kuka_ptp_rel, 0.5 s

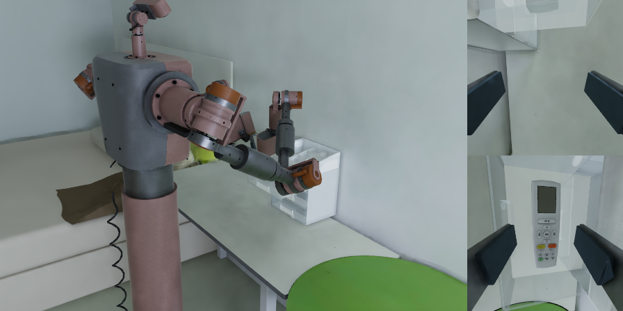R joints 150 -93 -126 -80 39 109 -42, 486 -49 231, 22 24 -95, 98 -4 22, 57. L joints -125 -86 142 -107 -31 104 29, 491 128 222, 21 -26 -94, -97 3 -22, 78. Camera -546 -1219 837, 55 76 -34, 81 -59 0

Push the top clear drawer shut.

R: PTP_REL {A1 -3.91, A2 0.67, A3 0.79, A4 -7.79, A5 -3.11, A6 -1.03, A7 7.97}
R: GRIP(52.3)
L: GRIP(77.7)
